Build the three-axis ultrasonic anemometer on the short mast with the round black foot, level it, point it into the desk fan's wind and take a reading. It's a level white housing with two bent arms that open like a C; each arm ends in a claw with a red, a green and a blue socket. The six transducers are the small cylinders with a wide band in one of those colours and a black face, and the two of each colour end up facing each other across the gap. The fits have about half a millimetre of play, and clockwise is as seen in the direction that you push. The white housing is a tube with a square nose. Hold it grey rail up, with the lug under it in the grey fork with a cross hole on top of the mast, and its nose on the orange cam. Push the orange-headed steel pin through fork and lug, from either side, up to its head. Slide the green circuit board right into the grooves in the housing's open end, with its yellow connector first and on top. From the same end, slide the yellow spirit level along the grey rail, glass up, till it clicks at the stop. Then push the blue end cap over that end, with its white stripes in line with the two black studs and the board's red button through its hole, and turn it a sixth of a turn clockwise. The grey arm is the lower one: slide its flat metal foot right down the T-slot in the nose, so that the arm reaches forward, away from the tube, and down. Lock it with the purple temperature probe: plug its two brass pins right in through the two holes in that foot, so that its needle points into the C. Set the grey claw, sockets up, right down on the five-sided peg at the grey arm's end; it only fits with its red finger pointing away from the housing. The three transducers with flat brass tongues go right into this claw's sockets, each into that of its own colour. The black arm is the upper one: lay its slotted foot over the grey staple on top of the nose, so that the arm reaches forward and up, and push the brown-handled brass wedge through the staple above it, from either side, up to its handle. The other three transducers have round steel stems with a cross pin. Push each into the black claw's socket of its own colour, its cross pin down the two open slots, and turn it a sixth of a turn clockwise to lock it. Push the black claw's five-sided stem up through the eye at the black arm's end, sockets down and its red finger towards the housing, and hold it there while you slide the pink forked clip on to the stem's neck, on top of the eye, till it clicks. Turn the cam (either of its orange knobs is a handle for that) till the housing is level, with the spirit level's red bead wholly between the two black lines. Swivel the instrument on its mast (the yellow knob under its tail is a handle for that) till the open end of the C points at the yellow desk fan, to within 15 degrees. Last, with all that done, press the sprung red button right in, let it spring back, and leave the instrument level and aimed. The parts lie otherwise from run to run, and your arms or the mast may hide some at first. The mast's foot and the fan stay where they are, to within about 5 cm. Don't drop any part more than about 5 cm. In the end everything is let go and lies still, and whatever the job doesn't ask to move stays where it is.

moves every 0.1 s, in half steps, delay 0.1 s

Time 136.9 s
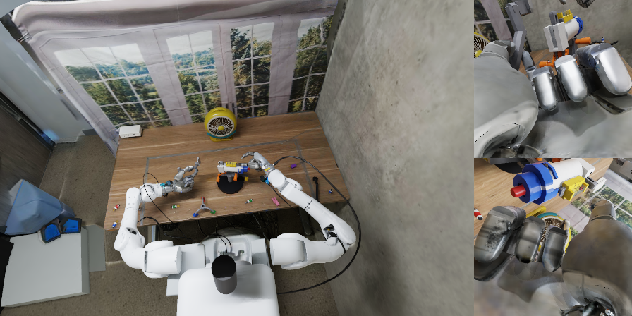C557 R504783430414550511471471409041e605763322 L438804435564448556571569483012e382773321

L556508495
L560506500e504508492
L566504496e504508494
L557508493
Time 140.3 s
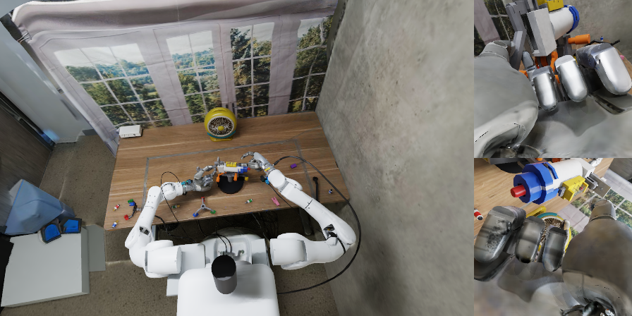C557 R504783430414550511471471409041e605763322 L463810439566448555570569482012e390779324

L502512498
L502518498
L502520498500500504491
L502524496
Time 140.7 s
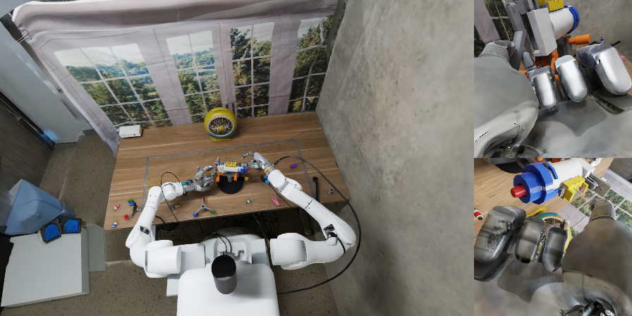C557 R504783430414550511471471409041e605763322 L464810439565447554571569482012e390779325

L502528496
L500500500500500500491
L500500500
hold
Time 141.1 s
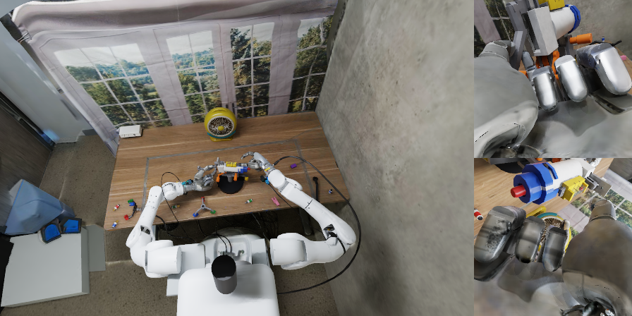C557 R504783430414550511471471409041e605763322 L464810440565447554571569483012e391779325

L500504500
hold
L498496500
L498490500
L496490494496498504491
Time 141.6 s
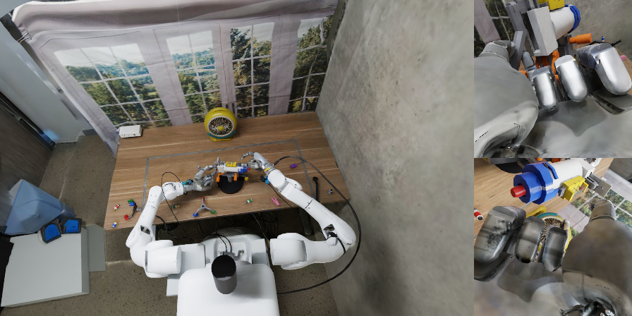C557 R504783430414550511471471409041e605763322 L464810440565447554570569482012e390779325

L494494492492494507491
L496500492494496506491
L500502494
hold
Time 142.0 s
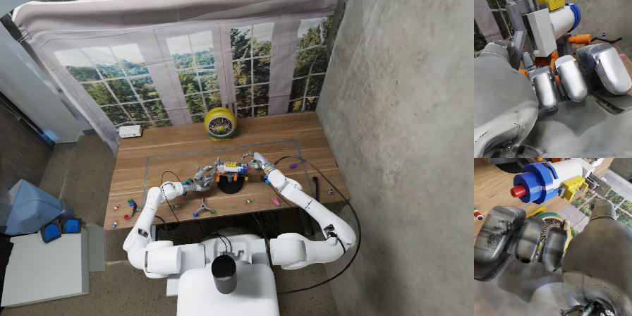C557 R504783430414550511471471409041e605763322 L463809438566452558568571481012e389779322

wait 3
L500502500
L500504500
L500504500
hold
L502502500
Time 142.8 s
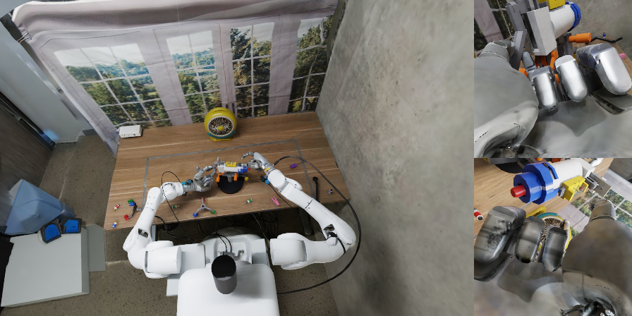C557 R504783430414550511471471409041e605763322 L463810439566452558568571481012e389779321

hold
L502502500
L500502500
hold
hold
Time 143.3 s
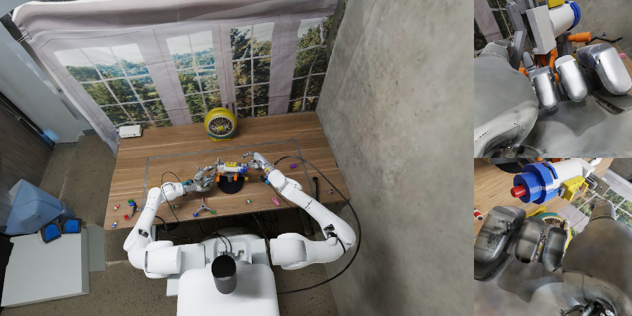C557 R504783430414550511471471409041e605763322 L463810438566452558568571481012e389779322

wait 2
L500504500
L500504500
L500510500
L500514500
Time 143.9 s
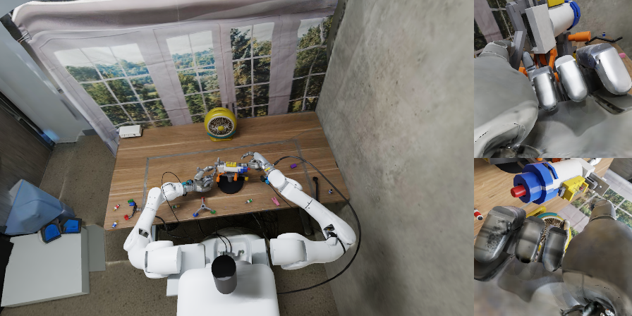C557 R504783430414550511471471409041e605763322 L464811438566452558568571481012e389779322

L500516500
L500512500500500502491
L500512502
L500512502
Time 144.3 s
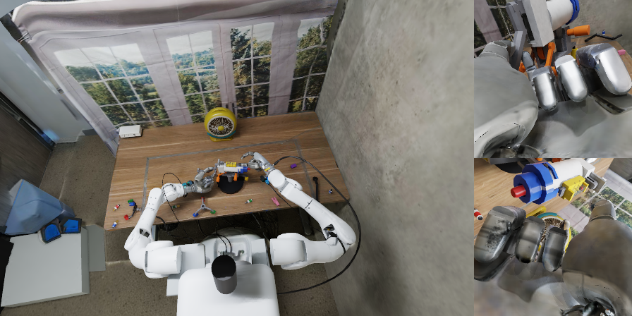C557 R504783430414550511471471409041e605763322 L464814438566452558568571481012e390780322

L500514500
L500514500
L500514500
L500514502
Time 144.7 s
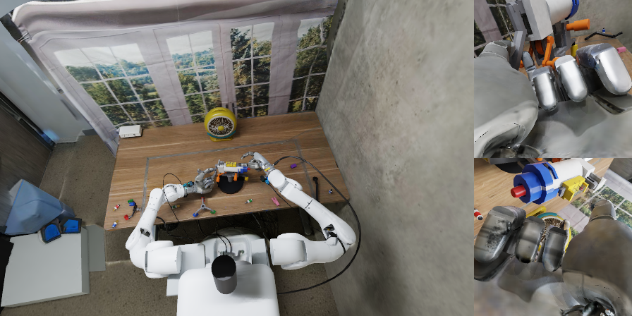C557 R504783430414550511471471409041e605763322 L464816438566452558568571481012e391780323

L500516500
L500514500
L500516500
L500516500
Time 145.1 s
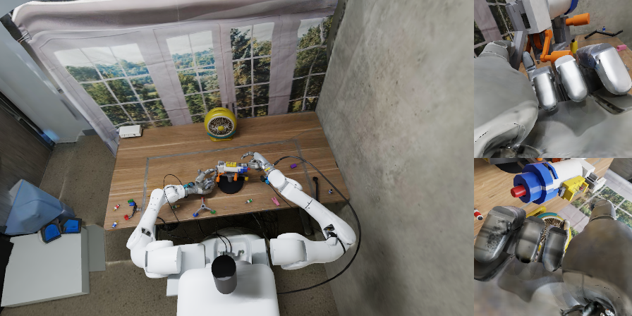C557 R504783430414550511471471409041e605763322 L464818438566452558568571481012e392780324

L500516500
L500516500
L500518500
L500514498
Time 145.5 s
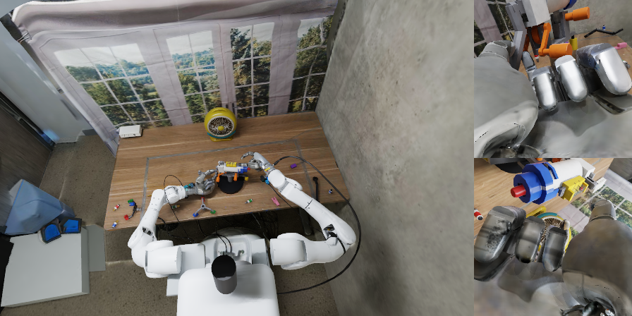C557 R504783430414550511471471409041e605763322 L464821438566452558568571481012e392781324

L500510498500500498491
L500508500
L500508500
L500504502
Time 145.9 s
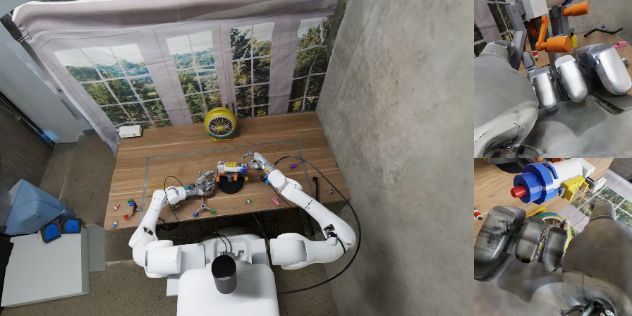C557 R504783430414550511471471409041e605763322 L465823438566451557568571481012e393781325

L500504500
L500504500
L500506500
L500508500
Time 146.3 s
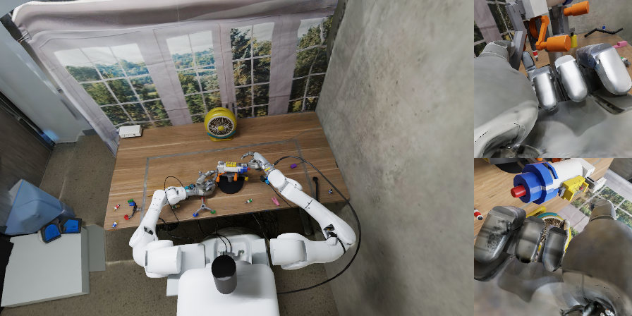C557 R504783430414550511471471409041e605763322 L465823438566451557569570482012e394781325

L500508500
L500508498
L498508498
L498508498
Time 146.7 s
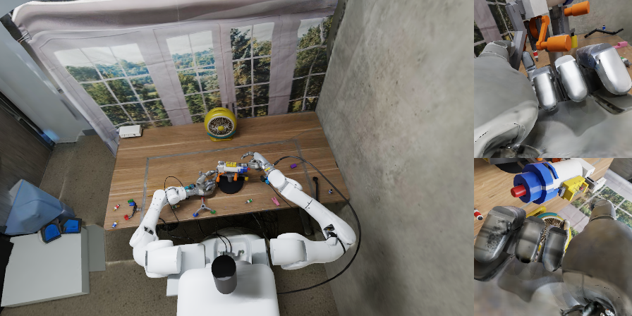C557 R504783430414550511471471409041e605763322 L465823439565451557569570482012e394781326

L498508498
L498508498
L500506498
L500506498
L500506498
L500506498
L500506498498500500514
L500506498498500500511
L500506500498500502508
L500496500
L502494500
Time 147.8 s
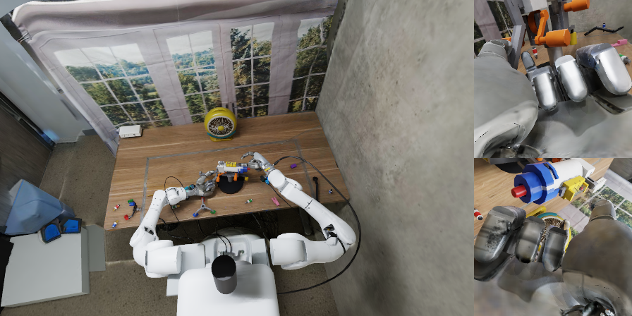C557 R504783430414550511471471409041e605763322 L465825438566452558568571481017e394781326

L502494500
R477506483504486492500 L492486494
R454510465511472483500 L485478487
R462508472507480488500 L485484489
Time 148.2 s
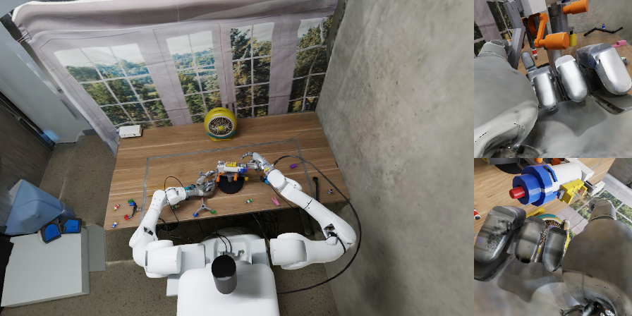C557 R501784428415553508475474407041e605762323 L464823437566452558568570481017e393781324

R462510472507480486500 L481480485
R450516465511472483500 L473470478
R462510472509478489500 L477478485
R462514472507480488500 L478476475511500511500
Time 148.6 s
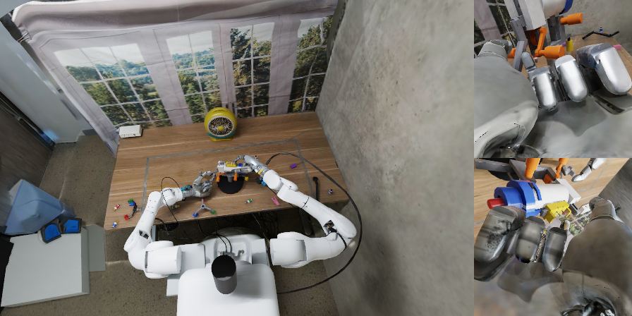C557 R493786422421561498489482402041e605759327 L460819434566452558568570481017e389780320

R454518465511474483500 L474462460521500521500
R460512469507478488500 L478468471517500515500
R458514471507478488500 L481474475517502517500
R452522467511474483500 L480470473521502521500
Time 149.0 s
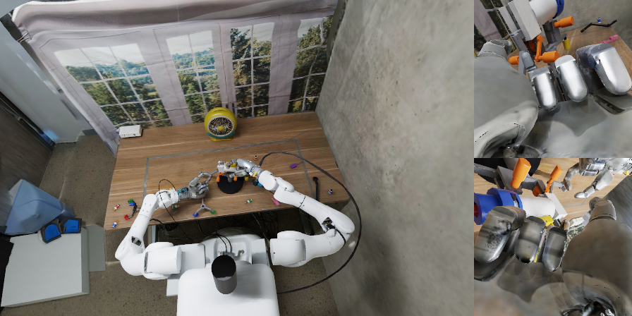C557 R486789417428568491502488401041e604759330 L457814429571453552560579489017e382777311

R460516471507480488500 L481472481515500515500
R460520469507480488500 L483478483515500515500
R454528467511474485500 L483480483519502521500
R458524469507478488500 L485478489517502517500
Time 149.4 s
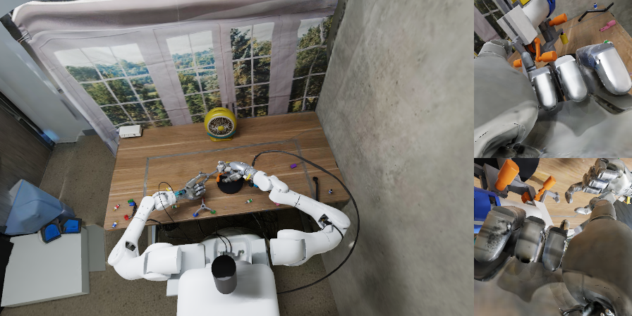C557 R478793412437576486515494401041e601760335 L453810425578457546549587498017e378774306

R460528471505480488500 L486480493517502515500
R456536469509476485500 L484486495519502519500
R458534467507478488500 L484486497515500517500
R458538467507478488500 L488486501515500515500
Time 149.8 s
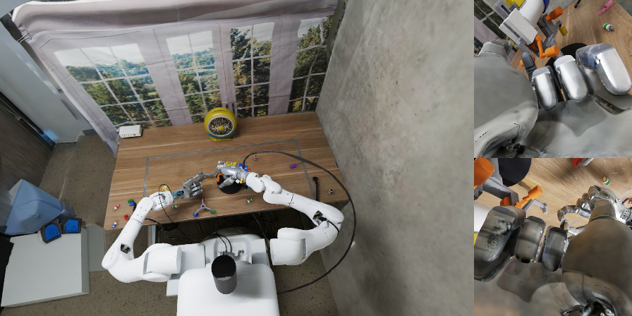C557 R470799406447583481530498405041e597762340 L450807423583462541538592508017e375771302

R458546469509476487500 L488490503519502517500
R456544465507478486500 L488490503517502517500
R458548467507480486500 L488492507517500517500
R458552467507478486500 L489494511517500517500
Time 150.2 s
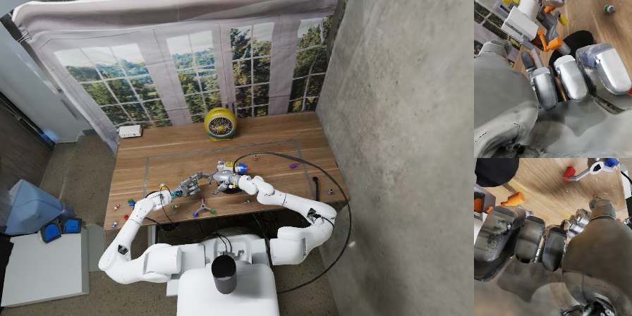C557 R463807401458588480543500410041e592765345 L448806424588469536526595519017e373769301

R456558463507476486500 L489496511517502515500
R471538476504486492500 L494496508511502509500
R473540478502486492500 L493498512509500511500
R469550478505484490500 L491500515513500515500
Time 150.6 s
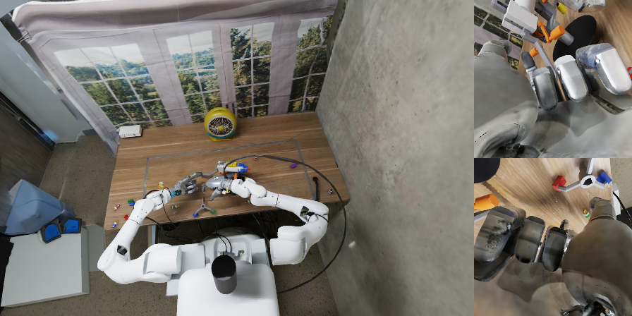C557 R456816395467592479554500416041e585768349 L446806426591474532517594528017e373768300

R462562470507480488500 L489498519517502517500
R472544474505486490500 L495496514511502511500
R485534483500494494500 L491500523515502515500
R492530494 L484506535523502521500
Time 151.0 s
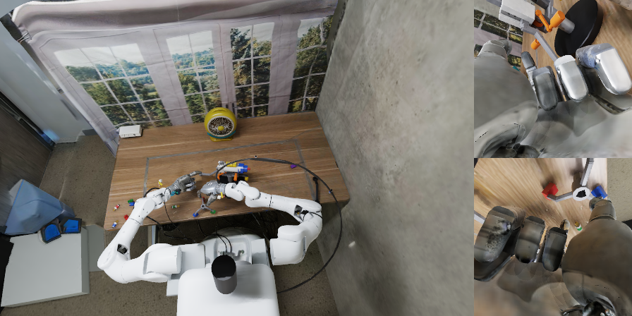C557 R450825391475595480562499422041e580770351 L444807429594481529507593537017e373768302

R498524498 L481508545525500524500
R500514494 L485508541521500519500
R500504496 L490506533515502515500
R500502496 L492504528511502511500
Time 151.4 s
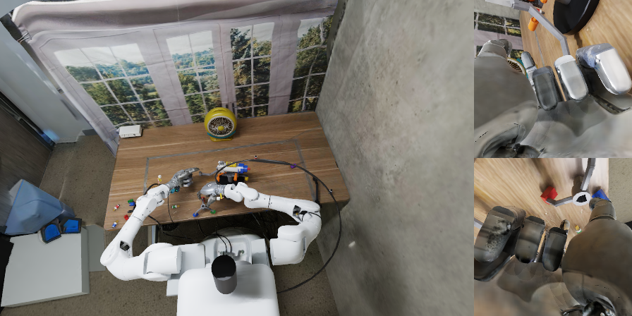C557 R450828391475595480562499422041e579771351 L440810436596492526493586550017e374769305

R500502496 L492502526511500509500
R500504496 L493502522510500507500
L495502516506500506500
L495500516506500506500
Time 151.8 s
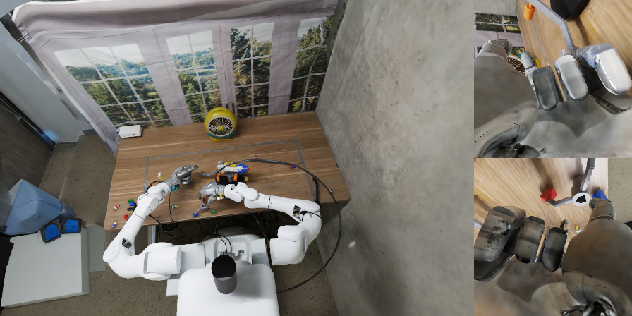C557 R450828391476595479562499422041e579771351 L439811440597497525488582556017e375770308

L495500518508500506500
L495500516508500504500
L497500512
L498498508
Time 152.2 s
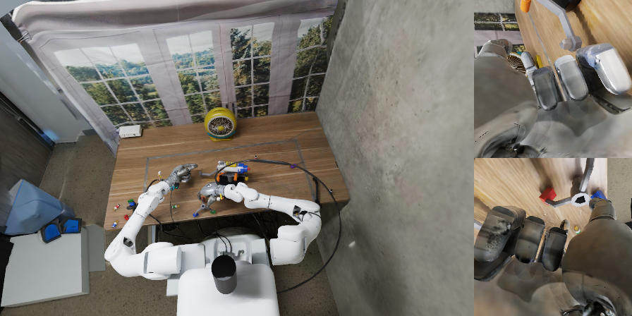C557 R450829391476595479562499422041e579771351 L438812443597500525485579559017e376771309

L500498504
L500496502
L500496502
L500496502
L500496502
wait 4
R494524496
R489548491500498502500
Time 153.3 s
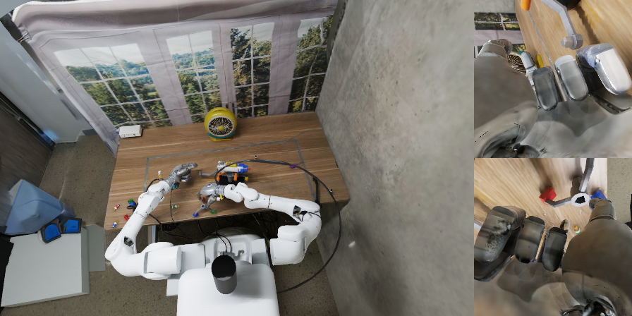C557 R449829391475595480562499422041e578772351 L438812443597500525485579560017e376771310

R489554487
R493546490
R494528496500500500492
R496520496500500500492
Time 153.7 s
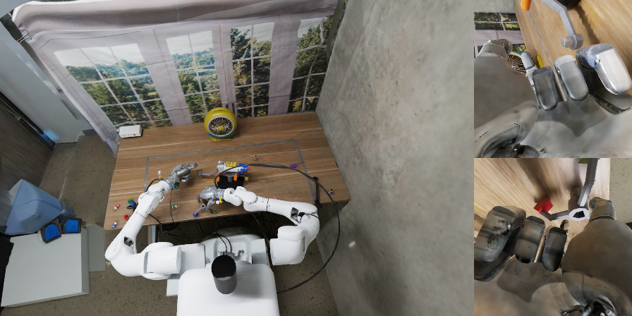C557 R448838389475595479563500422041e576774350 L438812443597500525485579560017e376771310

R498510498500500500461
R500504500498500500466
R500500500498500500478
R500500500500500500478
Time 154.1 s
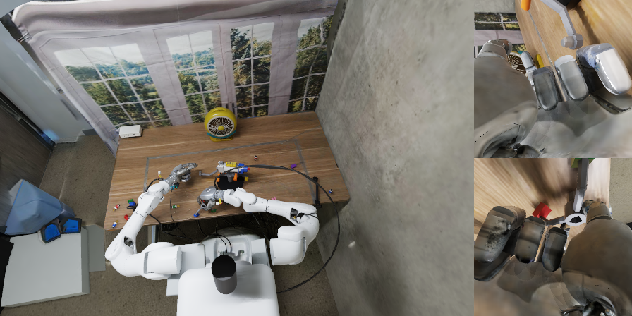C557 R447839389475595479563500422024e576775349 L438812443597500525485579560018e376771310

R502500502500500500478
R502490502
R500480502
R500458502
R499436510
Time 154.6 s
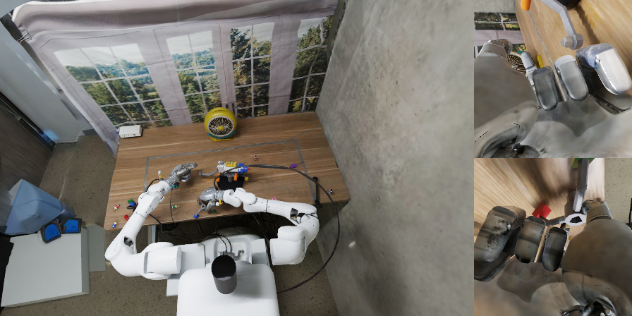C557 R447838387476594478564498423024e576775350 L438812443597500525485579560018e376771310

R499448514
R499472514
R501492510
R502494508
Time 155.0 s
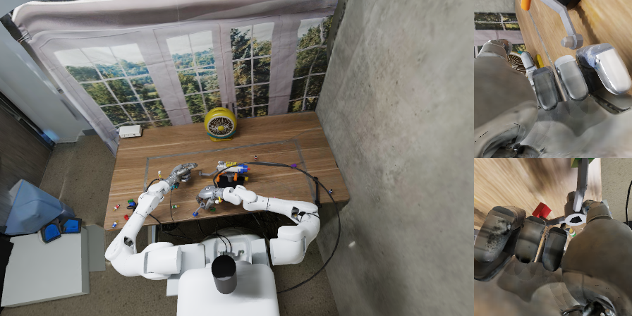C557 R447832388475594478564499423024e577773351 L438812443597500525485579560018e376771310

R502492508
R502492508
R500494508
R500496506
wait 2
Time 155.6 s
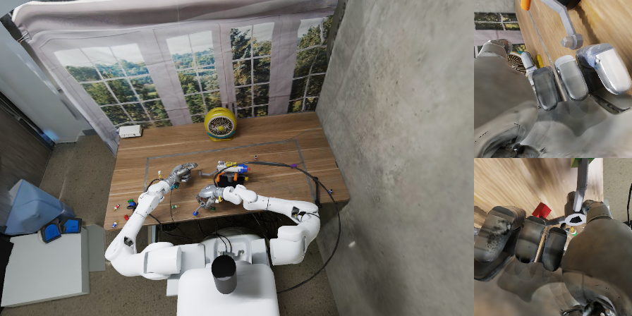C557 R447831388475594479563500423024e577773351 L438812443597500525485579560018e376771310

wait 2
R481484483489506509490
R464468464481510521490
R468474466485506519490
R472476466483506519490
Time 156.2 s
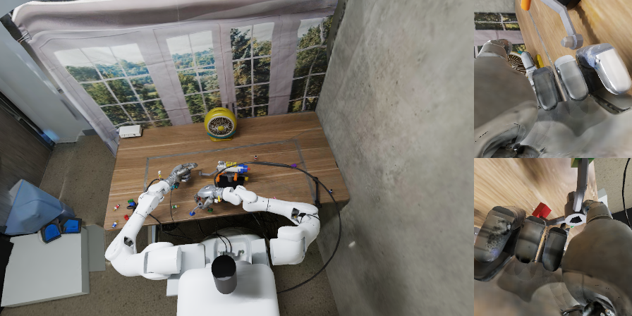C557 R444827385467590473560499420024e577775349 L438812443597500525485579560018e376771310

R466466466476508525490
R464458464474510530490
R468458466474510530490
R476462472474512528490
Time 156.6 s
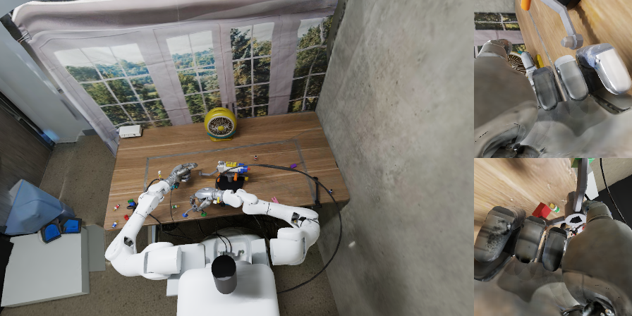C557 R437820380450578463555496417024e577779344 L438812443597500525485579560018e376771310

R479462477474512528490
R485460481472510530490
R489460485472510530490
R496464498474512528490
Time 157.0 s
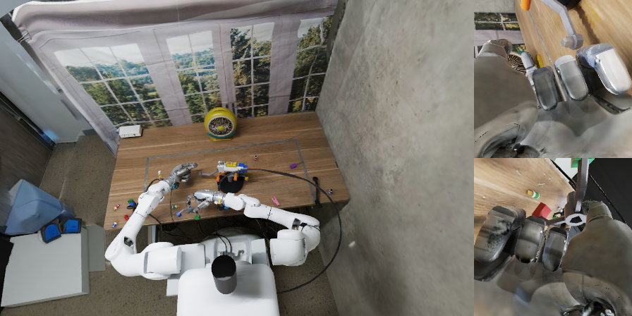C557 R434811376432558454550491414024e578783337 L438812443597500525485579560018e376771310

R500466500474512528490
R506466506474512528490
R511466511472512528490
R517464517474512528490
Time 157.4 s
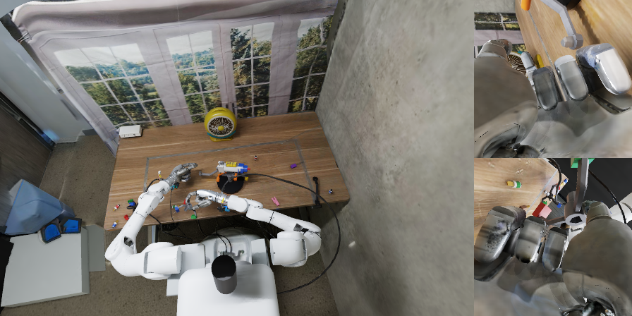C557 R434804377419534452546485412024e579786331 L438812443597500525485579560018e376771310

R521466521474512528490
R523472523476510525490 L503474488508498500511
R523476523481508523490 L505446476516494499511
R521476521483508521490 L508436466518494499506
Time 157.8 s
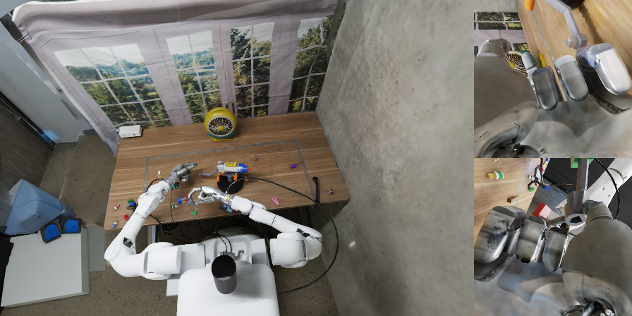C557 R438797381412510454543478412024e579788325 L438808443596498526484576563024e375770308

R523478523483508519490 L510442461518494497500
R524478526481508519490 L509442458520492497500
R526478528483508519490 L509444458520492497500
R532476532483508521490 L511446455522492497500
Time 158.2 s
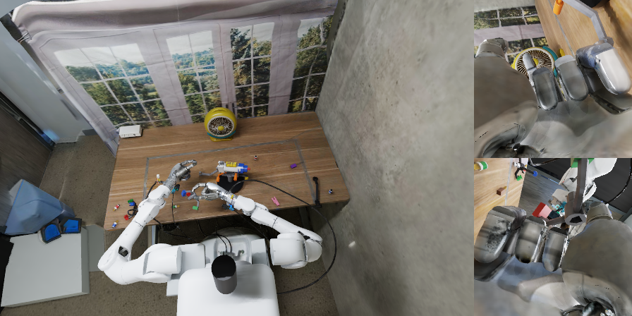C557 R442792387409492459541473413024e579789322 L439795436595492531482567572027e373769298

R538474538481508523490 L513446453524490495500
R534480534483508519490 L511460459520492495500
R536480536483508517490 L511468459520492495500
R541476543481508521490 L509468456522490495500
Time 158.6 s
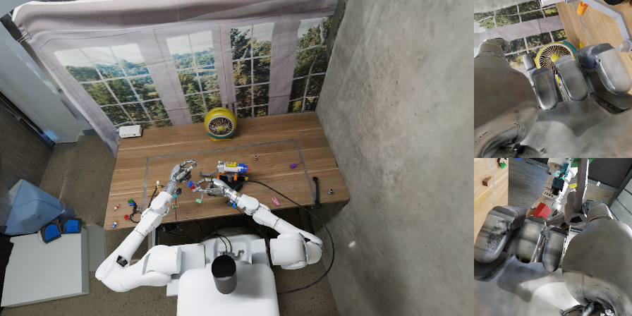C557 R449787394409475466541468415024e579790320 L441784429593484535479554581027e373769290

R539476542485508519490 L510474461520492495500
R539480542485508517490 L510484463518494495500
R543478545483506519490 L510486463520492495500
R547478549483508519490 L508492462520490495500
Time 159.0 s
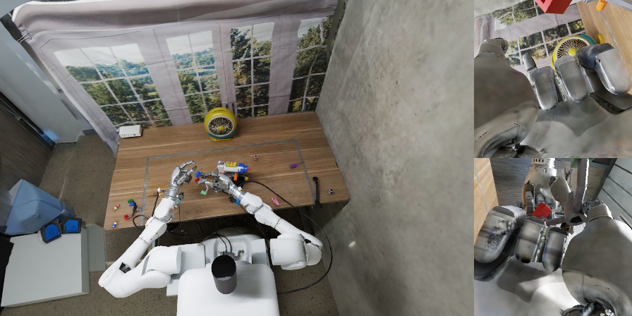C557 R457782403412459475541463417024e579790318 L443777421590476536475541588027e377774284

R528486528491506511490 L511500455524488493500
R510496507 L511506449529488492500
L513522449527488492500
L509528456524488493500
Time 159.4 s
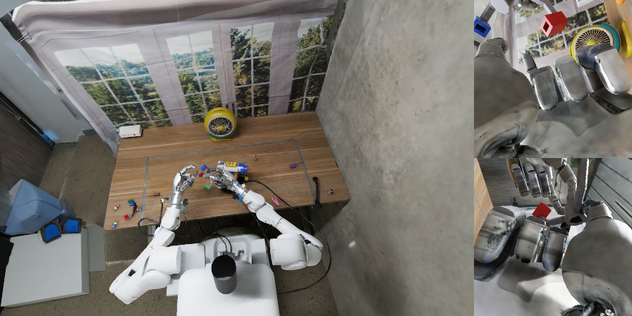C557 R462779408415452480541461418024e579790318 L445776412587466537470523592027e386782279

L506524468518490493500
L503522478514494495500
L503522484510494497500
L505520486508496498500
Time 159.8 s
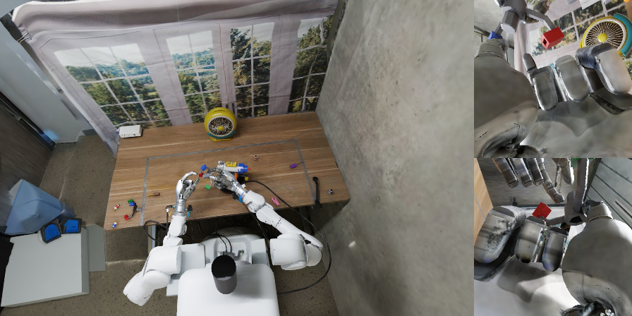C557 R462780408415452480542461418024e579791318 L447780405583458537465512593027e396789278

L505516488508496498500
L503512490508496498500
L503512490506498498500
L505512490506498498500
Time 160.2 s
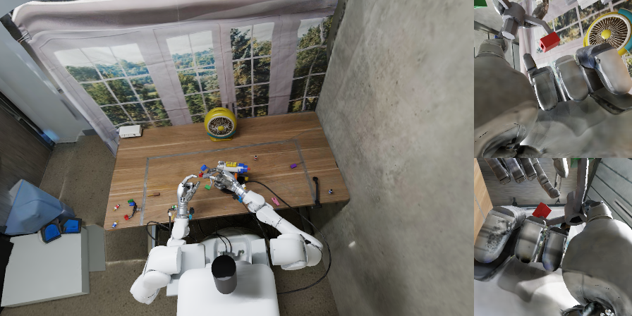C557 R462780407415452480542461418024e579791317 L447782403582455536463507593027e402792279

L505512490506498498500
L504508494
L502504498
hold
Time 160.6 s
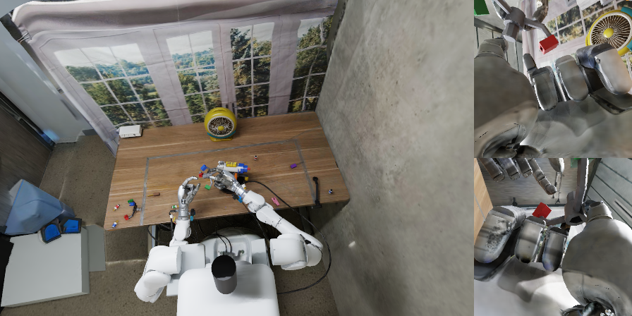C557 R462780407415452480542461418024e579791317 L447784401581453536462505592027e405794281

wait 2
L518492507
L529486512502500502500
L529482512
L519486509
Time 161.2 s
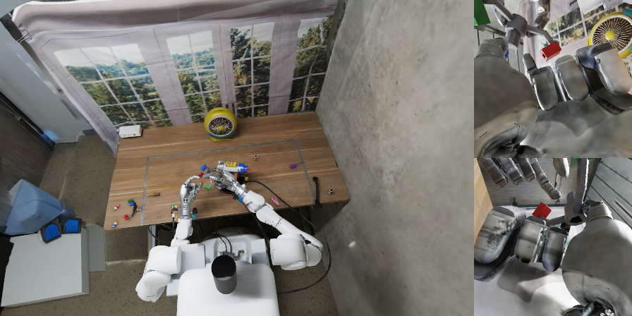C557 R462780407415452480542461418024e579791317 L451783402582454535462503592027e406794281

L515488509
L514490507
L514490507
L512490507
